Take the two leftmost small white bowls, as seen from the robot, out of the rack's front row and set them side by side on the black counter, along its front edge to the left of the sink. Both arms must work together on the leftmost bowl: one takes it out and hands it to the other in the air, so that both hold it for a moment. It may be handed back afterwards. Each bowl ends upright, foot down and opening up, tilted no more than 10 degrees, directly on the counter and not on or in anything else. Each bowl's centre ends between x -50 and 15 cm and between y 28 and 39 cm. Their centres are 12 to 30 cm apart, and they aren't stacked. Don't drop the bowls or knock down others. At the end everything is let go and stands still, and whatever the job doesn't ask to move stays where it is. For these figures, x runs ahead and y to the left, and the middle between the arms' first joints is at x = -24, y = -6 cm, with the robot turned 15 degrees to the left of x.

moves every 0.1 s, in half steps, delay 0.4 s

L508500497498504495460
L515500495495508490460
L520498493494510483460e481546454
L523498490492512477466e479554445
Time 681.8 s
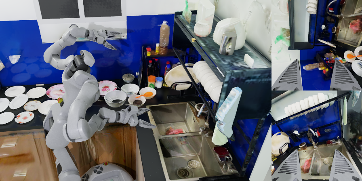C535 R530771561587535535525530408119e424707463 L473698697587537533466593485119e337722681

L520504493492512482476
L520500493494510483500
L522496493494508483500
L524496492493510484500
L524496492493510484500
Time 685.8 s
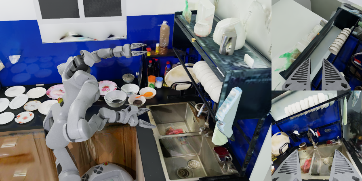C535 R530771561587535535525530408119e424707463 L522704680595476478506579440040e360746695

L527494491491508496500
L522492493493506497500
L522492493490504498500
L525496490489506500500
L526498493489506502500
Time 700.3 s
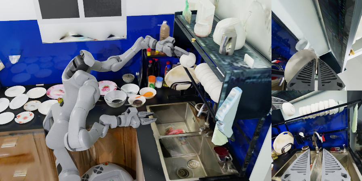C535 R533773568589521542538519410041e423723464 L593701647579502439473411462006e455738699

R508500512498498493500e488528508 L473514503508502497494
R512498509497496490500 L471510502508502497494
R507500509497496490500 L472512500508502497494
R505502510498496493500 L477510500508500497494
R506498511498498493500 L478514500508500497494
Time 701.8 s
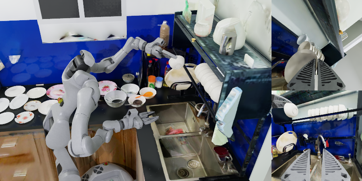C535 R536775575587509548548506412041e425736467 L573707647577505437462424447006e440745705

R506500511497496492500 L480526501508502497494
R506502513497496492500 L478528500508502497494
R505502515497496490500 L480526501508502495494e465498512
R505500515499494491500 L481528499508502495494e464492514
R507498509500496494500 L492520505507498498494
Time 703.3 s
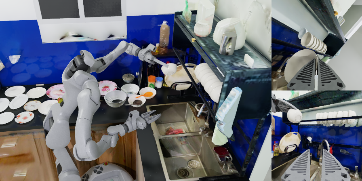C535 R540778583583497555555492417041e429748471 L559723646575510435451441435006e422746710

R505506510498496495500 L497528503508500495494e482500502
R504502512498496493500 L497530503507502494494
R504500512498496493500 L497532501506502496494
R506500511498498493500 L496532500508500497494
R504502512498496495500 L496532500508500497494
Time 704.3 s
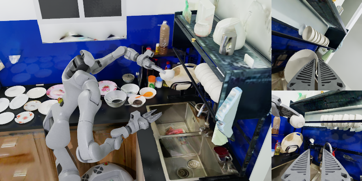C535 R542779588580491560558484420041e432754474 L556736646574512434446453430006e414748710

R502506511495496502500e510494497 L494532498506502496494
R504506512493496502500 L496532500508500497494
R506504511493496502500 L496532500508500495494
R505504510495496502500 L494530500506502496494
R502504511495494502500 L494530498506502496494
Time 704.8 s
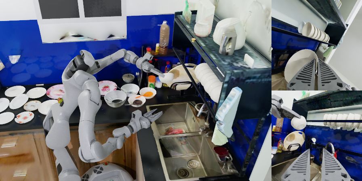C535 R543780591577494563561480423041e435753473 L554743646574513434443460428006e411749710

R502504511493494502500 L496532500508502495494
R502506511493496502500 L494532500508502495494
R502506511495496502500 L494530498508502497494
R504504512495494502500 L494532498506502496494e492512493
R506502513495494502500 L496530500507500494494e490514492
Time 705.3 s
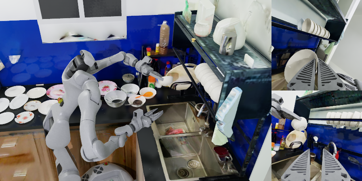C535 R545780593575498566564477427041e439751472 L553751646573515434441467427006e408750709

R504504512493496502500e497502501 L496530499507500494494
R505504510493496502500e492506503 L494526498507502494494
R505504508495496502500 L493528497508502497494
R503506510494496504500 L496532500508502497494
R502504511495496502500 L494532498508502495494
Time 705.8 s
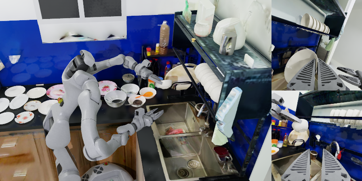C535 R546782596572503569568475431041e442749471 L551758646573517434439474425006e406751709

R502506511495494502500e501504503 L496532500507500494494
R505504510493494502500e499506504 L494532500506502496494
R507502509493496502500 L493534497508502497494
R504504512495496502500 L496532500508502495494
R505502510495496502500 L494530498508502497494
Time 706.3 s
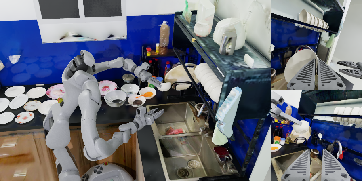C535 R546783599569508572571472436041e443749471 L550766646573518434436483425006e404752708

R506500511495496502500 L494528498508500497494
R503502514493496502500e502510505 L495530496508502495494e493514491
R505502515493494502500e500514506 L494532493508502495494e495516490
R508498512495494502500 L495530492507502494494
R509500510495496502500 L495530492507502494494
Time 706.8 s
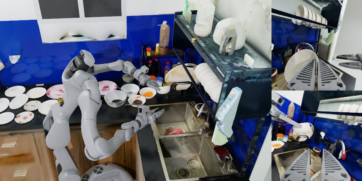C535 R548784601566513574573471439041e445749471 L549772646572520434435489425006e402753708

R506502513493496502500 L494530493508502495494
R505500515494494500500 L494530493508502495494
R507498516494494500500e510512508 L495530492508502495494
R510500513493494502500e509516510 L495530490509502493494
R512498513493494502500 L496528488509502493494
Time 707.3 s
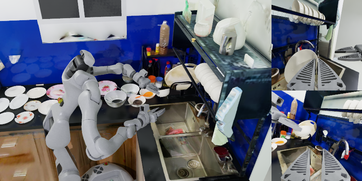C535 R549785604563519575577469444041e447750472 L547779645572521435433497425006e401755706

R509498514493494502500 L496528488509502493494
R509498516490494503500 L498528489511502494494
R507498516493494502500e515514510 L498526489508502495494
R509496516491494501500e515518512 L499524487509502493494
R511498517490494503500 L499526485512502492494
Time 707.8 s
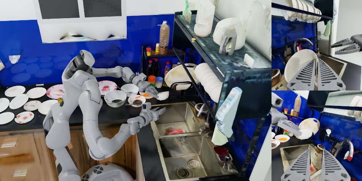C535 R551786608558525577580467450041e451752473 L546786642572523435432507427006e400757705

R507498520490492503500 L498526482514504492494
R507498520490492503500 L498524482514504492494
R509500516493494502500e522516515 L501518487510502491494
R511496517491492501500e526520521 L501516487513502490494e500514489
R514496520489490502500 L500522483514502491494
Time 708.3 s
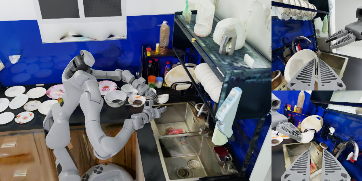C535 R553787611554532578583465457041e458753476 L545793639572526436431518430006e400758704

R515492523488490504500 L498522478514504491494
R518490515490494503500 L498516482512504492494
R518488514489492500500e539514526 L499514487514504491494
R515496517487490501500e543518532 L499516485516504487494
R519490518489492502500 L499512485516504487494
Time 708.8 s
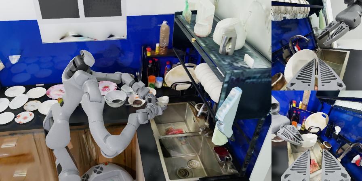C535 R554788617546541579588465467041e467755479 L545799636572528437431531434006e401760703

R520486514491494501500 L500510489512504492494
R516488513491494501500 L498510489514504492494
R512492513489492502500 L500510489514504491494
R515488512489492502500 L500508489514504491494
R520484510491494501500 L500508489514504491494
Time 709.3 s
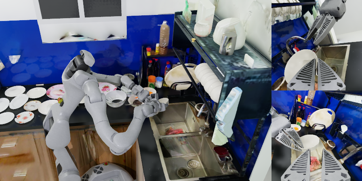C535 R556788621538551577591465478041e478756485 L545804632573530439432544441006e401761702

R517488507e520506521 L501502492507502492494
R512492507494496500500 L501500492507502492494
R506498507491494501500 L498506493512504492494
R512492507491494501500 L497506490512504492494
R512492507491494501500 L499504491512504492494
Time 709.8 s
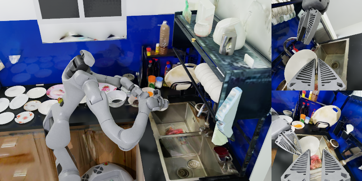C535 R558787624532558575593466487041e488755491 L544807630573533440434555449006e402761702

R512490507493494502500 L499502491511504494494
R512492507493494502500 L500502494509502493494
R512494507490494503500 L500502494509502493494
R512492509489492502500 L497504490508504495494
R512488507491494501500 L497504490507504494494
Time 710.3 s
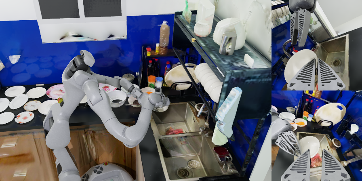C535 R558788626526564572594467495041e495754497 L544808629574534442436563456006e402761702

R512488507491494501500 L500500494504502495494
R510494508489492502500 L500502496
R512490507494496500500 L500504496
R513488505 L500502496
R506498502
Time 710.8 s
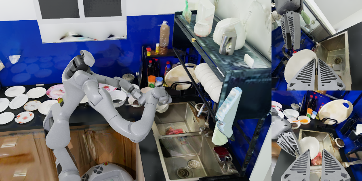C535 R559788628519571567595470504041e502751503 L544809628574535443438569461006e402761702

hold
hold
hold
hold
hold
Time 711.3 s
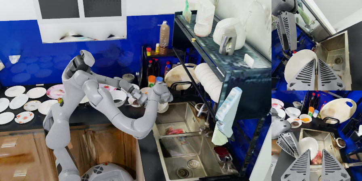C535 R561787629517574565595471508041e506749506 L544810628574535443439569462006e402761702

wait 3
R503510508
R505518515
R503512514
R504508517
R506512517
R506512517
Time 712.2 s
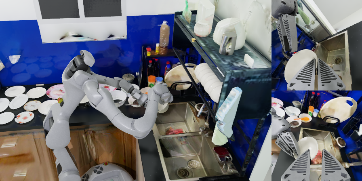C535 R561789629517574565595471508041e506749507 L544810628574534443439569462006e402761702

R507510516
R507508516
R505506515
R504506512
R504506512
